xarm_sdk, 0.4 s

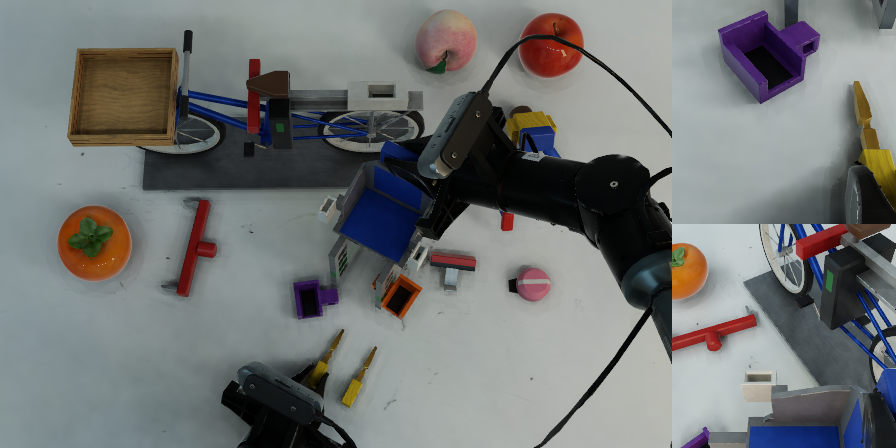R 441 -66 181, 40 75 -53, 88 -48 -2, 14. L 246 20 13, 74 -38 -56, -45 -89 0, 11. Camera 96 -8 934, 34 1 -94, 2 -100 0
right.set_servo_cartesian([440.9, -66.3, 181.0, -177.8, -58.2, 59.4])
right.set_gripper_position(118)
left.set_servo_cartesian([245.9, 19.9, 13.0, 179.7, -55.9, -26.6])
left.set_gripper_position(95)

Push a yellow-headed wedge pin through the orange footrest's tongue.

right.set_servo_cartesian([451.5, -72.5, 177.0, -179.1, -58.0, 58.6])
right.set_gripper_position(0)
left.set_servo_cartesian([255.4, 9.1, 42.1, 177.6, -58.5, -25.5])
left.set_gripper_position(0)
